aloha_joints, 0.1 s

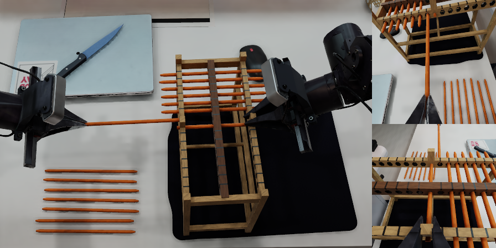R joints 2 108 95 -72 -59 -85, 360 -135 201, -2 86 -51, 100 1 -1, 12. L joints 1 104 88 -63 56 91, 373 163 189, 10 -82 -56, -99 0 -17, 5. Camera 0 2 830, 49 -3 -87, -6 -100 1
[0.009, 1.809, 1.535, -1.107, 0.974, 1.590, 0.05, 0.035, 1.878, 1.654, -1.258, -1.034, -1.486, 0.14]

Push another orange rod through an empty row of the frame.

[-0.052, 1.791, 1.514, -1.019, 0.956, 1.487, 0.00, 0.035, 1.878, 1.654, -1.259, -1.034, -1.488, 0.00]
